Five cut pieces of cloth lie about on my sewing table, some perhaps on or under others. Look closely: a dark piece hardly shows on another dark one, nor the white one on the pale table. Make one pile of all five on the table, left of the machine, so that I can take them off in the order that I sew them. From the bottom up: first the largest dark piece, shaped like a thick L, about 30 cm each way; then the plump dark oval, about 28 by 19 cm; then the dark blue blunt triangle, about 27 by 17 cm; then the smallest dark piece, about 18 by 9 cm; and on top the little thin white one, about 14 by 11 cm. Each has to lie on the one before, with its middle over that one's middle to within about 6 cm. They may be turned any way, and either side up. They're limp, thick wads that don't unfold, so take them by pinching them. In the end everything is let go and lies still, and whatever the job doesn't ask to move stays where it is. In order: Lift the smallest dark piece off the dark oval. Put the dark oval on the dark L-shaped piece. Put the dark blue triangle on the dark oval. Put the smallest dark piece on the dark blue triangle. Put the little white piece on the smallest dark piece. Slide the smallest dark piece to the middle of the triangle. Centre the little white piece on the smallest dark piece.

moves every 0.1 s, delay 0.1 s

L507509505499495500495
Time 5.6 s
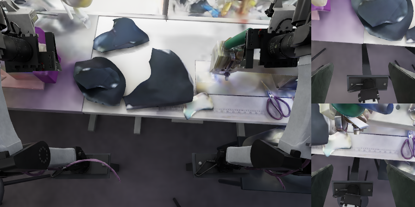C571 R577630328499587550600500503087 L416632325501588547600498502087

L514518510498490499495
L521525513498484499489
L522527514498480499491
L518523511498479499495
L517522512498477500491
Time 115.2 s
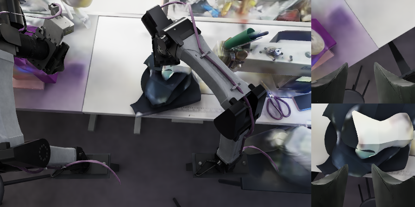C571 R508658346497590544600499509038 L422637331521588543577513437041

R497486500
R496497504
R496505505
R496508504
R496507504
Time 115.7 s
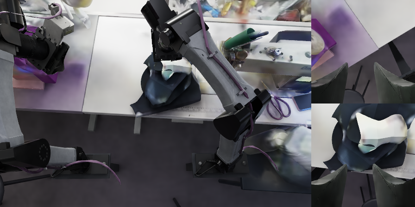C571 R508650345495588547600501509041 L422637331521588543577513437041

R496508504
R497507503
R498505502
R499501501
hold
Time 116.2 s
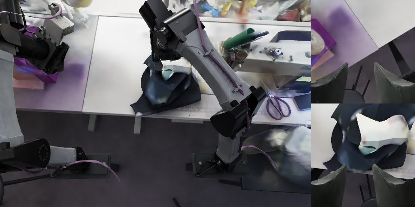C571 R507652346497589546600499509041 L422637331521588543577513437041

hold
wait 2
R508498493
R517494487
R528490478
R534481474
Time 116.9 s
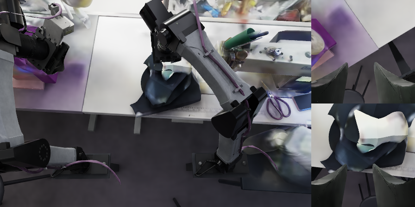C571 R509653343498590544600498509041 L422637331521588543577513437041

R536476474503499503500
R537478475502500503500
R537483474
R537486472
R538487471
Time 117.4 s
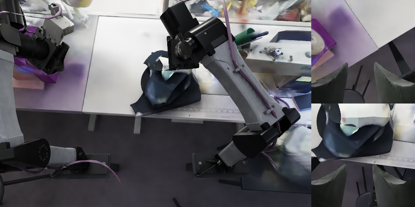C571 R522645333497589546600499508041 L422637331521588543577513437041

R538486471
R538487471
R526492479
R522494481
R521497482
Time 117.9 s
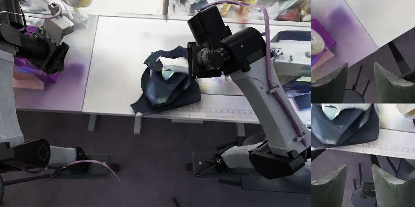C571 R534639324497588547600500508041 L422637331521588543577513437041

R523497480
R520495482
R517496484
R513499488
R511501489
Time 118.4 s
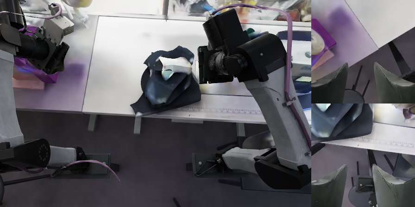C571 R541637319497588547600500508041 L422637331521588543577513437041

R511501489
R511500488
R511499488
R511500488
R509500490
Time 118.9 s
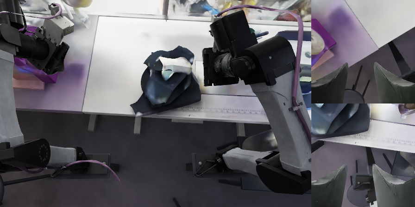C571 R543636316497589546600500508041 L422637331521588543577513437041

R507502491
R505503493
R504503493
R504503493
R504503493
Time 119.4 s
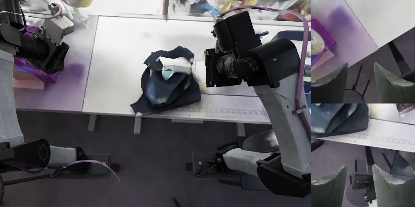C571 R545635315496589546600500509041 L422637331521588543577513437041

R503501495
R502501498
R500501499
hold
hold
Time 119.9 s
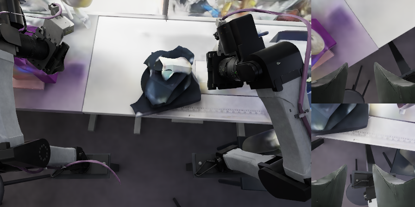C571 R545636314495589545600501509041 L422637331521588543577513437041

hold
R498505510500493498500
R495510519500486497500
R493515528499480495500
R492520532498476493500
R491521533497473492500
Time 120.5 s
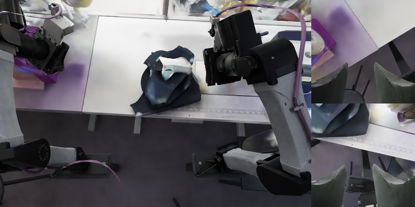C571 R545638320492588547598498521041 L422637331521588543577513437041

R491521533497472492500
R491519534498471493496
R490517535500471493500
R489513536501471494500
R488510538502471495500
